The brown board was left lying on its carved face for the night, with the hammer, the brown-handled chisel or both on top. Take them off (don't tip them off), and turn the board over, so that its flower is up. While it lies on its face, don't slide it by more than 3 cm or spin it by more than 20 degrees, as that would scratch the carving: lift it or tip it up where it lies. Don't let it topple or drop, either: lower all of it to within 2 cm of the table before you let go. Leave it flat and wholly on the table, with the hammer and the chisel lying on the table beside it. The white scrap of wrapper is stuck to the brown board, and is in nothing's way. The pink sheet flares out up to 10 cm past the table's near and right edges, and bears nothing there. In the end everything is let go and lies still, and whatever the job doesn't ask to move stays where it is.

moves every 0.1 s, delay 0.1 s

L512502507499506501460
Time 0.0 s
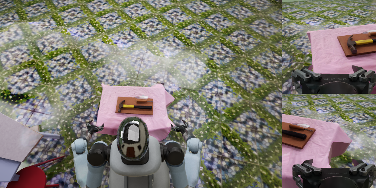C562 R574814351477560577596500529104e568772206 L409813349517559579597505475104e421776206

L524503514498513502460
L536504521498520503466e441500528
L542506525498523503485e431498540
L546508527497525503495
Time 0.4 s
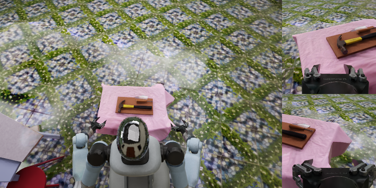C562 R574814351477560577596500529104e568772206 L422814357534563570587507451061e404777217

L547508527496525504500
L547507529497525504500
L547506529497526504500e445488586
L546507529497526504500e455484593
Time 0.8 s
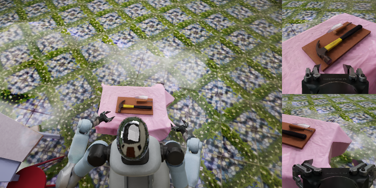C562 R574814351477560577596500529104e568772206 L442817368554568550562507422060e381776245

L544508529497526505500
L545507530497525504500
L544505533498525504500
L545506533498525504500
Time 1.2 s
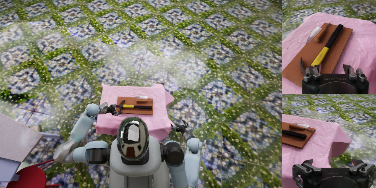C562 R574814351477560577596500529104e568772206 L460821379564573523528505404060e374775282

L545508533497525504500
L537512528497521503500
L529515524498517503500e528489558
L520518517499509502500e517489537
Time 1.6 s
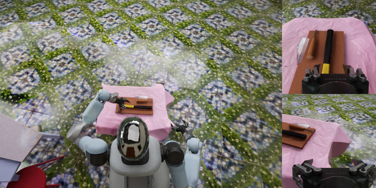C562 R574814351477560577596500529104e568772206 L476825390565576499496502400060e384776310

L515518514500503501500
L507512506
L502504502
L499499502
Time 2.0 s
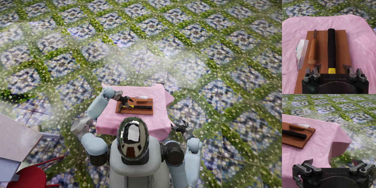C562 R574814351477560577596500529104e568772206 L480830393564577497493502400060e388775318

hold
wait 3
L501508500
L502515500
L504518498
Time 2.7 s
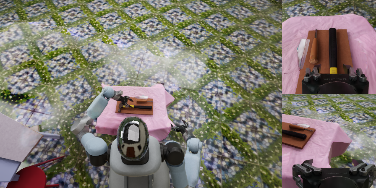C562 R574814351477560577596500529104e568772206 L480832394564577498493503400060e388775318

L503514497e499497503
L502511498e497494504
L499509499
L500507500
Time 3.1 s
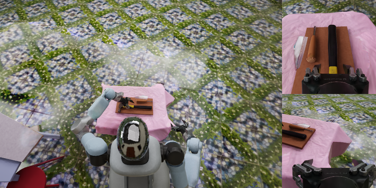C562 R574814351477560577596500529104e568772206 L481837393564577497493502400060e389775318

L501507499
L502507499
L502507498e500497503
L502507499e499496503
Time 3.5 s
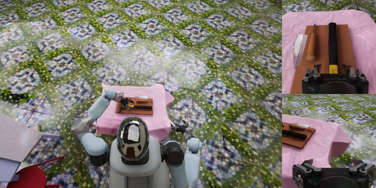C562 R574814351477560577596500529104e568772206 L482839393565576497493502400060e389775318

L499505499
L499502500
hold
hold
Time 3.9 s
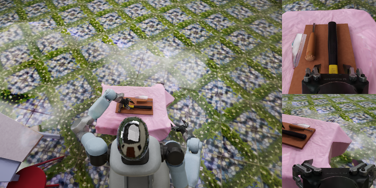C562 R574814351477560577596500529104e568772206 L481840393564577497493502400060e389774319

R500500500500500500460 L499500500499500500460
R500500500500500500460 L499500500499500500460
R500500500500500500466 L500500500500500500460
R500500500500500500485 L501500499500500500470
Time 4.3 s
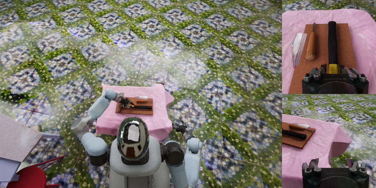C562 R574814351477560577596500529065e568772206 L481840393564577497493501400024e389774319

R500500500500500500495 L501500500500500500477
L500500500500500500477
L500500500500500500477
hold
R491501508499496499500 L499485501
R482502516498491498500 L498470503
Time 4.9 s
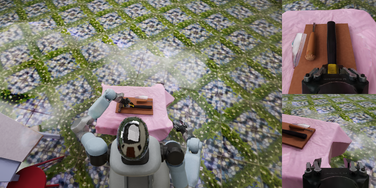C562 R573814352476561576595500531060e572772207 L481840393564577496493500400024e388773319

R482501516499491498500e538499514 L499466506
R481503517498491498500e542498518 L493474519502498499490
R477505519497489497500 L485484527501497499490
R475502523498487497500 L479486533501496499490
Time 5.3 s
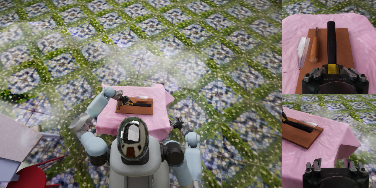C562 R564815359468564570590497544060e586773215 L477832398563577497495501400024e387770321

R485502514499492498500 L489488522501497499490e498486510
R486502513499493498500e531495523 L490492522501498499490e499486511
R480504517498490498500e545490534 L484496526500498500490
R477504521497488497500 L478496534500496500490
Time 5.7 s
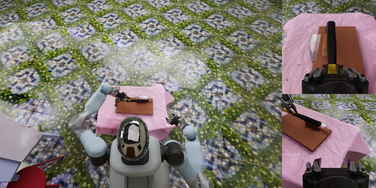C562 R555815365460566563582495556060e600773228 L470830407563577500499501400024e387766325

R486504514498493498500 L487495523
R486504513498492497500 L487496523501497499490
R479504518497490497500e541476550 L485496528500497499490
R479503522498488496500 L480494534500496499490e509485518
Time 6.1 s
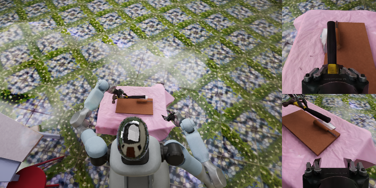C562 R547817372455570556574495567060e616766245 L463830416564577502502501400024e390763329

R487504514499492498500 L487493524501497499490e504485513
R486503515498493498500e519482540 L485496524501497500490
R479503518497490498500e521480554 L483497527500497500490
R480502523498488496500 L479495534500496500490
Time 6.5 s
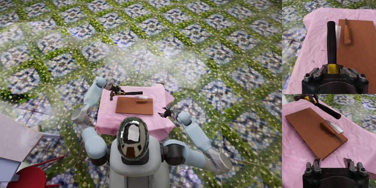C562 R539818378450573547564495577060e625760265 L456830426563577505506501400024e394759335

R487502516499493498500 L486494524
R486501518499492497500 L490506519501497499490
R478504521498488497500e502490554 L490519517501497499490
R479502526498488496500 L489523517500496500490
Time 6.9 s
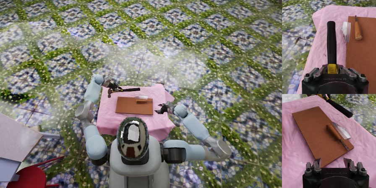C562 R530819384446576537551495586060e626757284 L451834434564577508510502400024e401758341

R479502526498489496500 L493521512
R476502527498488497500 L498519506
R479502526498489497500 L500519502
R479503526498489497500 L500510502e512497506
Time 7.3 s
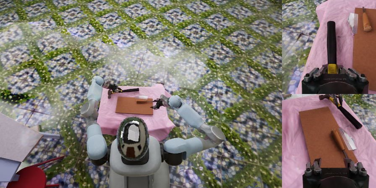C562 R520820393444579524535496594060e620757306 L449844436563577509512502401024e408758344

R477504526498488496500 L500501502
R478504526498489497500e477494547
R481506524498490497500e477491542 L500498501
R486509521498491497500
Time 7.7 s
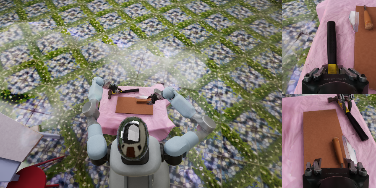C562 R510822401445583512518498598060e611757323 L449844436563577509512502401024e409758345

R487509517498492498500 L500498501
R491508514499494498500
R495505510499497498500
R496506507
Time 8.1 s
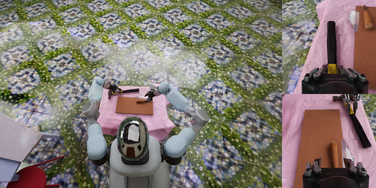C562 R505825406446584505508499600060e603757332 L449844436563577509512502401024e409758345

R496507506
R496507504
R497505504e497495506
R497505504500499500500e498493506
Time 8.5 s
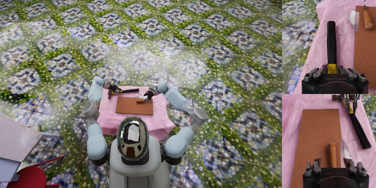C562 R503828407446584505509500600060e601757335 L449844437563577509512502401024e409758345

R498504504
R497504504
R497504503 Le502495503
R498503502 Le502495503
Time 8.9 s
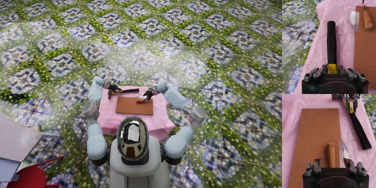C562 R502829409446584504507500600060e600756336 L450843437564576510513502401024e409758345

R500502501 L498502499
hold
hold
hold
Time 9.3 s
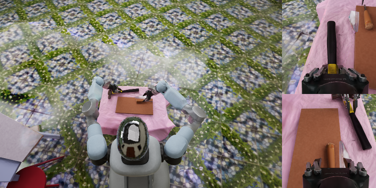C562 R502829409446584505508499600060e599756336 L449844437563577509512502401024e409757345

hold
hold
hold
hold
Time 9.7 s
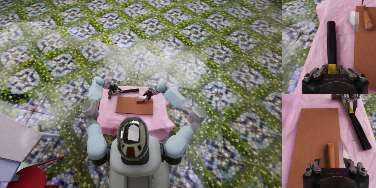C562 R502829409446584505508499600060e599756336 L449844437563577509512502401024e409757345

R498509500
R497517499
R498519498
R499513499500499500500
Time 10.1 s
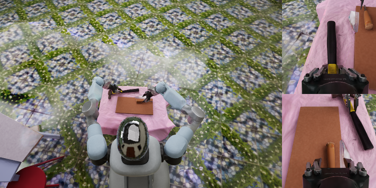C562 R501834409446584505507499600060e598758336 L449844437563577509512502401024e409757345

R499510500
R499509500
R500508499
R500506499
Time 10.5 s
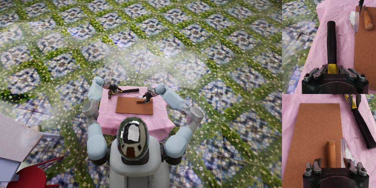C562 R501838409446584504506499600060e597759336 L449844437563577509512502401024e409757345

R500506500
R499506500
R499506499e499497503
R499505499e500496503
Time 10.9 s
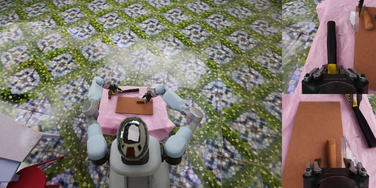C562 R500841408446584504506499600060e596760336 L449844437563577509512502401024e409757345

hold
R501498502
R501498501
R501498501
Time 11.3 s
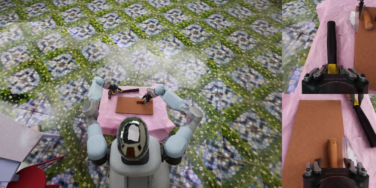C562 R500841408446584504506499600060e596759337 L449844437563577509512502401024e409757345

hold
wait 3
R500500500500500500460
R500500500500500500460
R500500500500500500460
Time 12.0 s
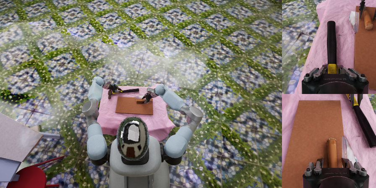C562 R500841408446584504507499600030e596759337 L449844437563577509512502401024e409757345

R500500500500500500469
R500500500500500500479
R500500500500500500479
R500500500500500500479
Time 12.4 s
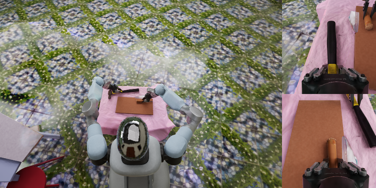C562 R500841408446584504507499600022e597758337 L449844437563577509512502401024e409757345

R500482501
R501463502
R507465516
R514479526501501500490
R519489529
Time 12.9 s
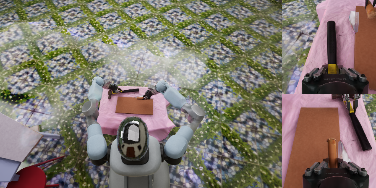C562 R503830413446584504507499600022e597754339 L449844437563577509512502401024e409757345

R519494530
R520499532500502500490
R523502533
R516502522
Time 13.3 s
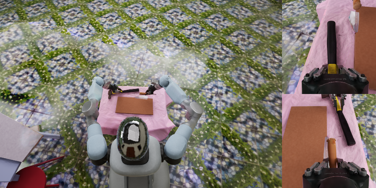C562 R511828425446584505508500600022e593751343 L449844437563577509512502401024e409757345

R510513515
R507523511
R508526509
R508522507499502499490
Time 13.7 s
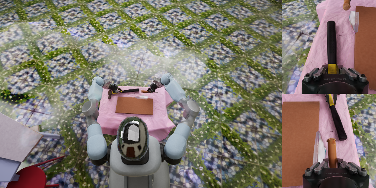C562 R514834431446584506509499600022e588752346 L449844437563577509512502401024e409757345

R504518504
R500515501
R499513499
R500511499
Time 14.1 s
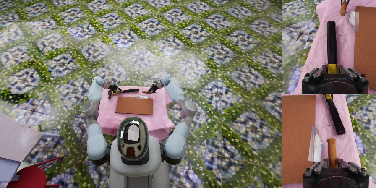C562 R515840432447584506510499599022e586754346 L449844437563577509512502401024e409757345

R500509499
R500508499
R499508500
R499508500e496508499
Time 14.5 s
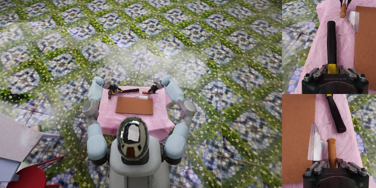C562 R515842432447584506510499599022e585756346 L449844437563577509512502401024e409757345

R499508499e496508498
R498504499
R499502499
R498501500
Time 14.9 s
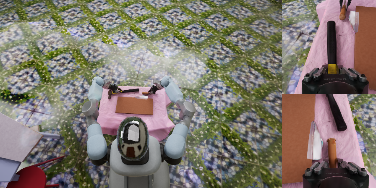C562 R515844432447585506510500599022e584757346 L449844437563577509512502401024e409757345

R498501500
hold
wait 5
R500500500500500500521 L500500500500500500519
R500500500500500500521 L500500500500500500519
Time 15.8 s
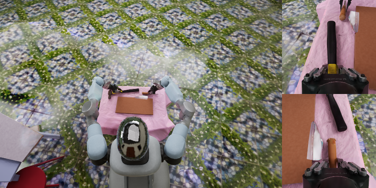C562 R515844432447585506510500600023e584757346 L449844437563577509512502401025e409757346

R500499500500500500517 L500500500500500500516
R500499500500500500506 L498503498499500500505
R500486500 L498490498
R500472500 L500476499
